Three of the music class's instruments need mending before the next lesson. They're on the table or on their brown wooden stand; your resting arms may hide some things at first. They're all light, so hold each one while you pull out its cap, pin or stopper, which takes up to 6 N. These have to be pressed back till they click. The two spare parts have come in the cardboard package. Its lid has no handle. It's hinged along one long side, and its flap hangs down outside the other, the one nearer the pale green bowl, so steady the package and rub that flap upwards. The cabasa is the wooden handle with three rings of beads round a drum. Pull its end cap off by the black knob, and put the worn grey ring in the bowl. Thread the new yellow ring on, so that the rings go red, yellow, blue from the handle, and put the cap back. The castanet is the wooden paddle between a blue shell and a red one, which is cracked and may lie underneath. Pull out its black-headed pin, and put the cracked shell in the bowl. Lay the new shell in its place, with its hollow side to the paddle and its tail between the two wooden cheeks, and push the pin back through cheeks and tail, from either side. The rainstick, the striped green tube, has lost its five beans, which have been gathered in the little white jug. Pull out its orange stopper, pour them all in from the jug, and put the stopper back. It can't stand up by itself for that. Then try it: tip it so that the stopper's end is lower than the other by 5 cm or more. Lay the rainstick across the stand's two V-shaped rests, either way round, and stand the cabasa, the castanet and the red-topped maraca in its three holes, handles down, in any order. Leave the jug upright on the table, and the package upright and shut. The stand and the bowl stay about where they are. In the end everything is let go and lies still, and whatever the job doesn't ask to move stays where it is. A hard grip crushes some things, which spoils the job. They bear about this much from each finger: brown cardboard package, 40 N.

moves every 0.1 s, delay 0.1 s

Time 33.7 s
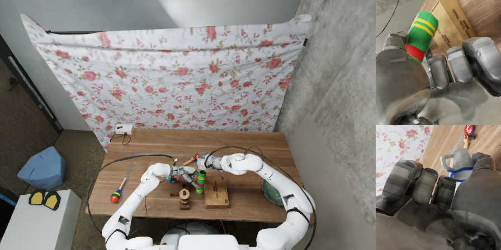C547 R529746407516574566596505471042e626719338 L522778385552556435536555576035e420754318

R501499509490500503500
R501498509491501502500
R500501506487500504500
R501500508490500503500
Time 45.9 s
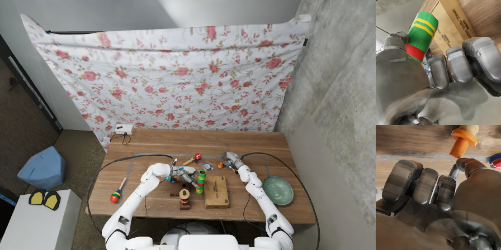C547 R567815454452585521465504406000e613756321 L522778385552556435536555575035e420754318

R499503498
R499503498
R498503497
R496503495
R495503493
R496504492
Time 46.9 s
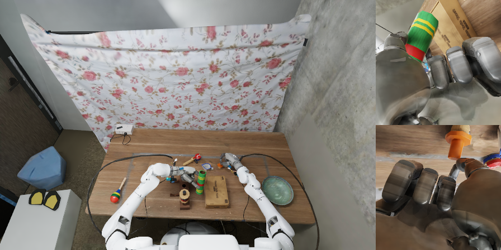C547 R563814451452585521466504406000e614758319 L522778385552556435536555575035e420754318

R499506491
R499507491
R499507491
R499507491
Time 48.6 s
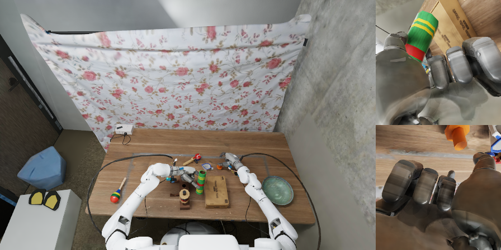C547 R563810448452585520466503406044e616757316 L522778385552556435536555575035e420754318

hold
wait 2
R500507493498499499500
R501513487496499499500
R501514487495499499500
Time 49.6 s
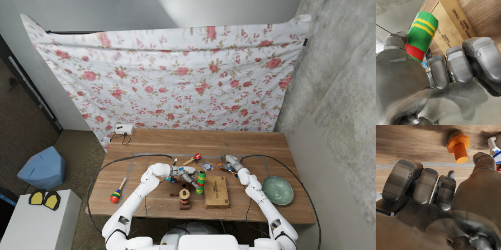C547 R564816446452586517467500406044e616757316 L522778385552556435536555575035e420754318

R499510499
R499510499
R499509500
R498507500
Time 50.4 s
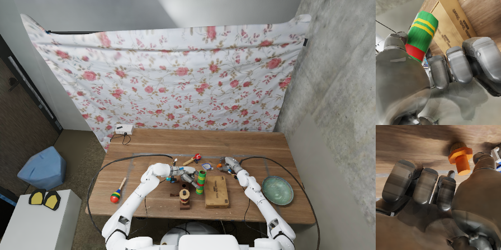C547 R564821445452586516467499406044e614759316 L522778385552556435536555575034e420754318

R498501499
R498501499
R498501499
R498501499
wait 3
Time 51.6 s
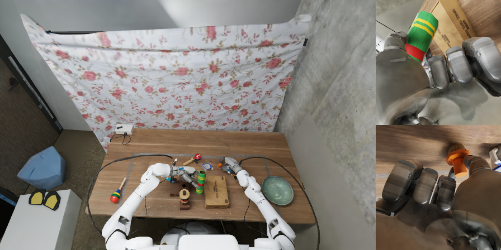C547 R564821445452586516467500405016e614759316 L522778385552556435536555575034e420754318

R501500500500500500486
R501500500500500500486
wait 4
R500487500 L498501507506500505490
R500474500 L495502514512500509490
R497462498501499501490 L495500517515500511490
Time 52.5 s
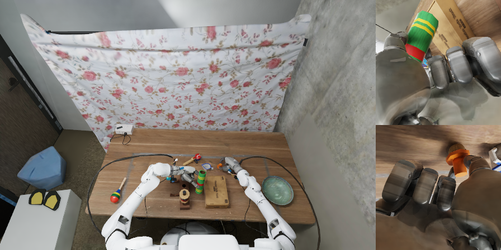C547 R564819445452587515467499406016e615758316 L521779387549561438534552578034e420754318

R495460495501497501490 L495501516515499512490
R493462491500496502490 L497501513513499510490
R492463490500496503490 L497501510511500508490
R492463489501496503490 L497502509510500508490
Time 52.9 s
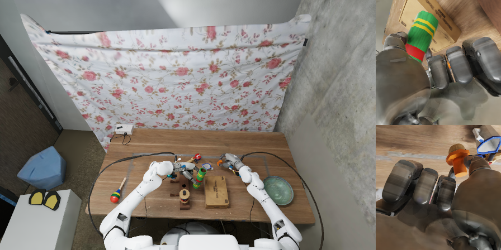C547 R562805442449585513471497404016e620755314 L519779394540579453525540588034e418750321

R495477493501497501490 L498501506506500505490
R495477493501497501490
R493472489500496503490
R491462489501496503490
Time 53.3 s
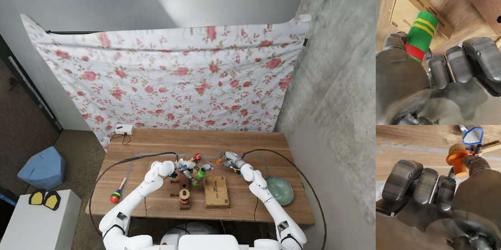C547 R559794438446584511476497403016e623753312 L518780396535584458523536590034e418749322

R496476494
R494476492500497502490
R492473488499496503490
R491463488501495503490
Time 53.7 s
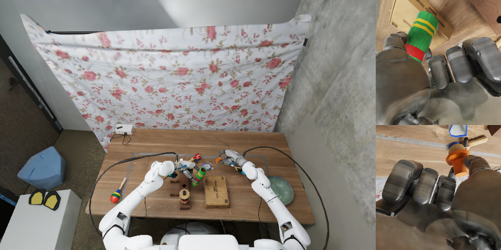C547 R556784435443582507480495402016e626751311 L518780396535584458523536591034e418749322

R495476493501497501490e508490499
R495478492501497502490e508490499
R492472489500496503490
R489464487501494503490
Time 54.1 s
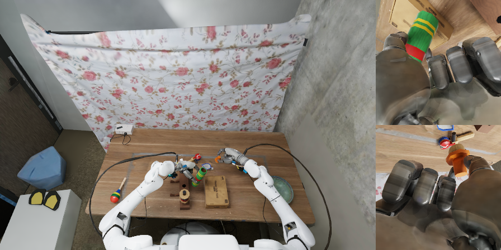C547 R553774430439579504486494401016e629747310 L518780396535584458523536591034e418749322

R494476492501497502490
R493477491501496502490
R490474486500495503490
R487467484501494504490
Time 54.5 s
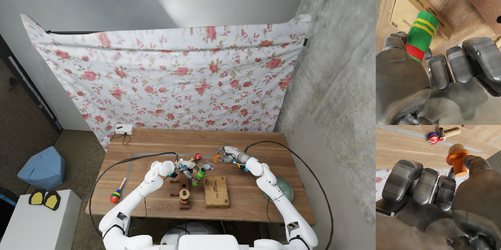C547 R550764426436577500492494401016e631745310 L518780396535584458523536591034e418749322

R493478490501496502490
R491482488500495503490
R487478482500493505490
R484472478501492505490
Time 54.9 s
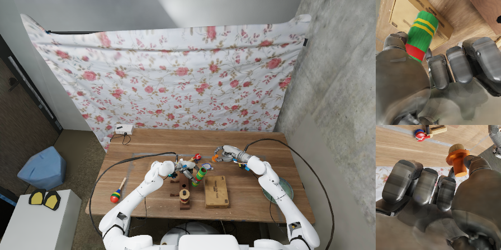C547 R546755420433574495500493400016e632744310 L518780396535584458523536591034e418749322

R490483486501495503490
R488488484500494504490
R485490479499492505490
R484489478500492505490
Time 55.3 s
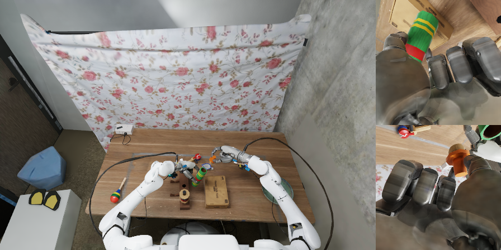C547 R541748413429569488510493401016e632744309 L518780396535584458523536591034e418749322

R486491482500494505490
R492495490500496503490
R493500492500497502490
R492502492500497502490
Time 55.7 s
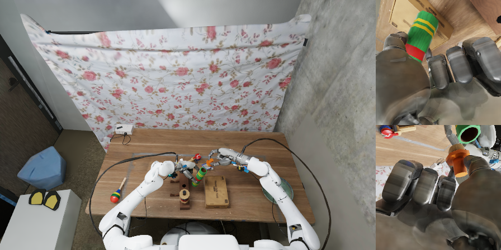C547 R537745407427566482518494402016e632745308 L518780396535584458523536591034e418749322

R491504491500497502490
R492504492500497502490
R493503493
R494503494500498502490
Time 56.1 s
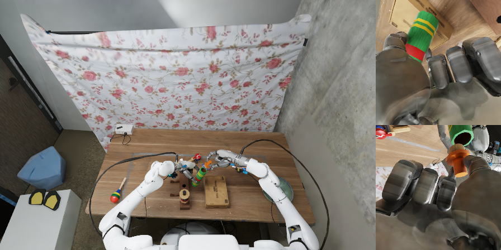C547 R534746404426564480522494403016e631746307 L518780396535584458523536591034e418749322

R493502494
R493503494499498502490
R495502495
R497501497
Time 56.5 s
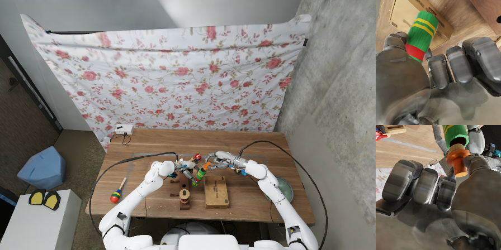C547 R532747402425563478524495403016e630747306 L518780396535584458523536591034e418749322

hold
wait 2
R495503498502500500490
R492507497503500499490
R492510496
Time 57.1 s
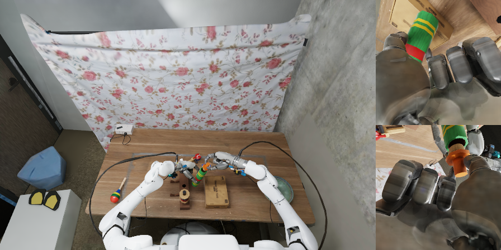C547 R531748401425563479524496403016e630748306 L518780396535584458523536591034e418749322

R494510497
R496509498
R496508499
R497507499
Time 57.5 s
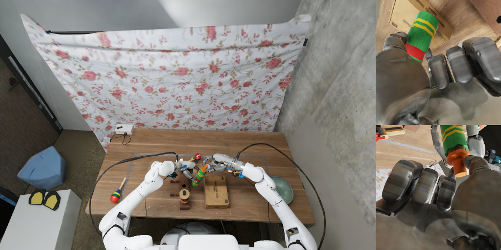C547 R529751401426564479524497403016e630749305 L518780396535584458523536591034e418749322

R497508498
R496510497
R496512497 L501499499
R497507498
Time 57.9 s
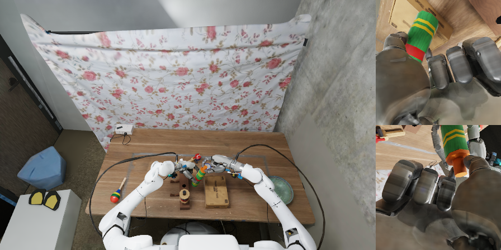C547 R528754400426564480524497403016e629750305 L518780396535584458523536590034e418749322

R498506498
R499505498 L502498500
R499505498 L502498500
R499505498 L501498500
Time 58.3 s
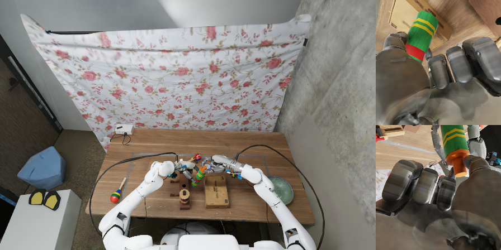C547 R528754400425563480524498403016e629750304 L518780395535584458523536590034e418749322

R499505498 L501498500
R499505498 L501498500
R499505498 L501498500
R499505498 L501498500
R499505498 L501498500
R499505498
R499505498
R499505498
R499505498
R499505498499500499524
R499505498499500499524
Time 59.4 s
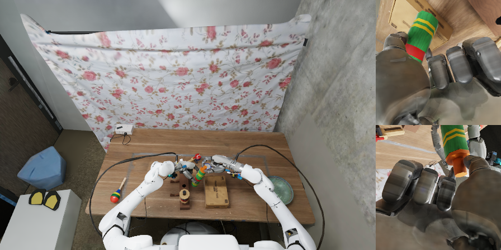C547 R528754400425563480524498403017e629750304 L518780395535584458523536590034e418749322

R499505498499500499518
R498505495 L498502503
R498505495 L498502503
R497505495 L498502503
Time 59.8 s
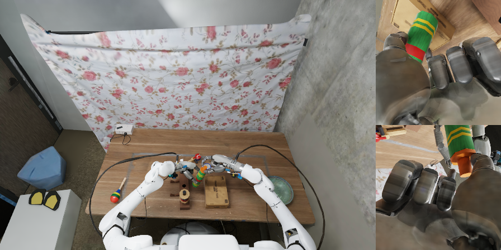C547 R528754401425564481522498403035e629750304 L519779395535584458524536590034e418749322

R497505495 L497502503
R497505495 L497502503
R497505495 L497502503
R497505495 L497502503
R497505495 L497502503
R497505495 L497502503
R497505495 L497502503
R497505495 L498502503
R497505495 L498502503
R497505495 L498502503
R497505495 L498502503
R497505495 L498502503
R497505495 L498502503
R497505495 L498502503
R505498497 L498502503
R513492499 L498502503
R517489501 L487496512496497498490
R517486506 L477493518490495497490
R516486506 L472489524489493496490
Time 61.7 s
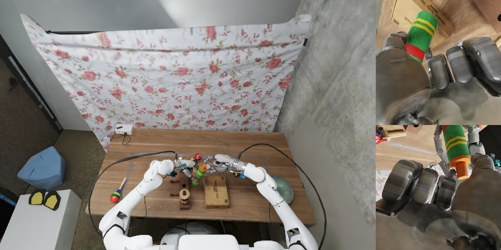C547 R532752401426563479524496403036e630749304 L517777397538581456523538590034e418748323

R510490504 L472486525489493496490
R506494504 L472487522488493495490
R502497502 L474487521489494496490
R502497502 L474486519489493496490
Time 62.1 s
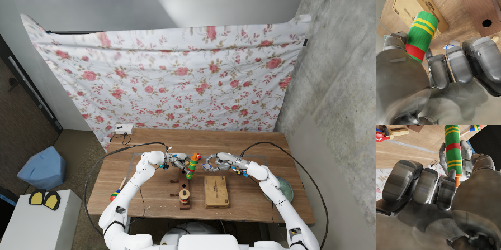C547 R535749402426564479524496403036e631747304 L506771407548571448519549585034e418745326

R501497501 L473484517488493495490
R501497501 L477488514489494495490e493483508
R501497501 L476486511488493495490e491480506
R501498501 L472485508486492495490
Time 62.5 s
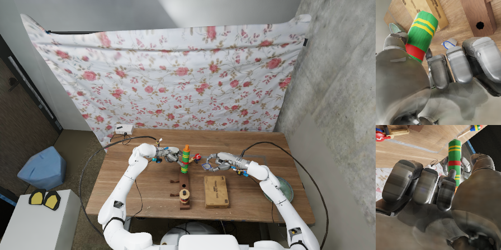C547 R535749402426564479524496403036e631747305 L498763413558559443516560579034e417740330

L479491505490495497490
L481489501489494496490
L479485496485493494490e487483498
L475484493484491493490e482481492
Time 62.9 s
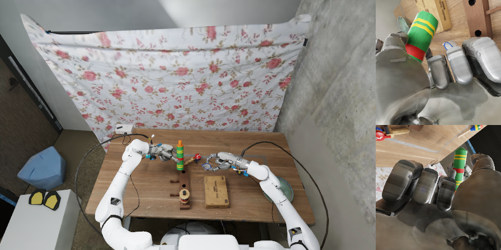C547 R535749402426564479524497403036e631747305 L490756414567544440515571569034e414735331

L474487490484491495490
L479493482483491494490
L483494479484491493490
L486501476484491494490
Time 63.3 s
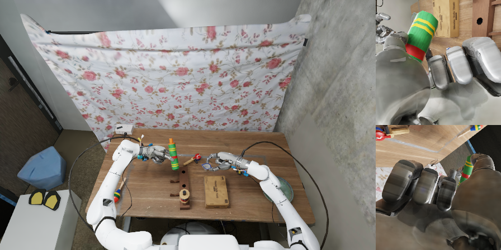C547 R535749402426564479524497403036e631747305 L482749410578524442515582555034e408730327

L488505474483491494490e483496474
L490511472483492493490e484498472
L490517472483492494490
L494523473483491493490
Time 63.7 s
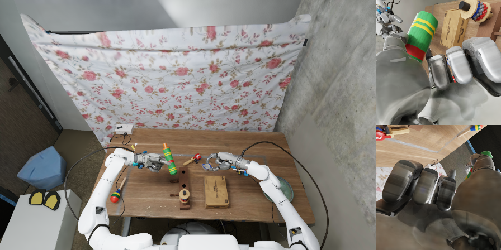C547 R535749402426564479524497403036e631747305 L479749401586504450518590538034e403730317

L496525474483491493490
L497530476483492493490
L498532479483492493490
L501532482482491492490
